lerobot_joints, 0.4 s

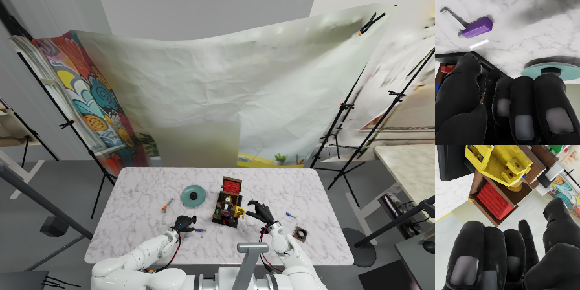R joints -111 -50 80 -121 -15 2 -6, 414 -125 253, 26 97 1, -97 26 1, 32, tips 15 -131 210, 29 -160 196, 12 -122 113, 25 -126 115, 25 -115 98. L joints 56 -19 -3 -100 23 3 32, 388 202 78, -2 -68 -74, 99 -10 6, 23, tips -12 151 189, -1 171 193, -9 130 109, -4 127 98, 8 126 85. Camera -88 66 1320, 69 -1 -73, -1 -100 1
{"right_j1.pos": -110.9, "right_j2.pos": -50.3, "right_j3.pos": 79.9, "right_j4.pos": -120.8, "right_j5.pos": -15.0, "right_j6.pos": 1.5, "right_j7.pos": -5.7, "right_grip.pos": 35, "right_thumb_x.pos": 14.9, "right_thumb_y.pos": -130.9, "right_thumb_z.pos": 210.5, "right_index_x.pos": 28.9, "right_index_y.pos": -159.9, "right_index_z.pos": 196.0, "right_middle_x.pos": 12.3, "right_middle_y.pos": -121.8, "right_middle_z.pos": 112.6, "right_ring_x.pos": 25.3, "right_ring_y.pos": -125.7, "right_ring_z.pos": 114.7, "right_little_x.pos": 25.2, "right_little_y.pos": -114.6, "right_little_z.pos": 97.9, "left_j1.pos": 55.7, "left_j2.pos": -18.6, "left_j3.pos": -3.2, "left_j4.pos": -99.9, "left_j5.pos": 23.4, "left_j6.pos": 2.7, "left_j7.pos": 32.2, "left_grip.pos": 25, "left_thumb_x.pos": -12.4, "left_thumb_y.pos": 151.2, "left_thumb_z.pos": 188.7, "left_index_x.pos": -1.5, "left_index_y.pos": 171.3, "left_index_z.pos": 193.0, "left_middle_x.pos": -8.6, "left_middle_y.pos": 130.3, "left_middle_z.pos": 109.1, "left_ring_x.pos": -3.9, "left_ring_y.pos": 126.5, "left_ring_z.pos": 97.7, "left_little_x.pos": 8.5, "left_little_y.pos": 126.0, "left_little_z.pos": 85.3}

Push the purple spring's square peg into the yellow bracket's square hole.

{"right_j1.pos": -110.9, "right_j2.pos": -50.3, "right_j3.pos": 79.9, "right_j4.pos": -120.8, "right_j5.pos": -15.0, "right_j6.pos": 1.5, "right_j7.pos": -5.7, "right_grip.pos": 33, "right_thumb_x.pos": 14.9, "right_thumb_y.pos": -130.9, "right_thumb_z.pos": 210.5, "right_index_x.pos": 28.9, "right_index_y.pos": -159.9, "right_index_z.pos": 196.1, "right_middle_x.pos": 12.3, "right_middle_y.pos": -121.8, "right_middle_z.pos": 112.6, "right_ring_x.pos": 25.2, "right_ring_y.pos": -125.7, "right_ring_z.pos": 114.6, "right_little_x.pos": 25.0, "right_little_y.pos": -114.6, "right_little_z.pos": 97.7, "left_j1.pos": 56.4, "left_j2.pos": -20.4, "left_j3.pos": -3.2, "left_j4.pos": -97.0, "left_j5.pos": 20.9, "left_j6.pos": 1.2, "left_j7.pos": 31.9, "left_grip.pos": 29, "left_thumb_x.pos": -11.7, "left_thumb_y.pos": 151.8, "left_thumb_z.pos": 188.3, "left_index_x.pos": -1.5, "left_index_y.pos": 171.2, "left_index_z.pos": 193.0, "left_middle_x.pos": -8.6, "left_middle_y.pos": 130.3, "left_middle_z.pos": 109.1, "left_ring_x.pos": -4.0, "left_ring_y.pos": 126.5, "left_ring_z.pos": 97.7, "left_little_x.pos": 8.5, "left_little_y.pos": 126.0, "left_little_z.pos": 85.3}
